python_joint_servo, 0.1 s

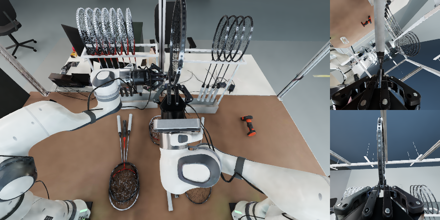R joints 46 -9 25 -111 -123 101 113, 363 -23 802, 84 3 54, 4 -100 -1, 13. L joints -12 9 -24 -94 -95 128 -41, 539 -20 642, 6 -100 0, 83 5 56, 8. Camera 6 8 1116, 58 -2 -81, 1 -100 3
right.servo_j([0.805, -0.159, 0.433, -1.932, -2.152, 1.755, 1.972])
right.gripper.move(0.013)
left.servo_j([-0.213, 0.158, -0.423, -1.636, -1.658, 2.228, -0.719])
left.gripper.move(0.008)

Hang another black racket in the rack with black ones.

right.servo_j([0.805, -0.143, 0.441, -1.922, -2.156, 1.726, 1.965])
right.gripper.move(0.000)
left.gripper.move(0.003)
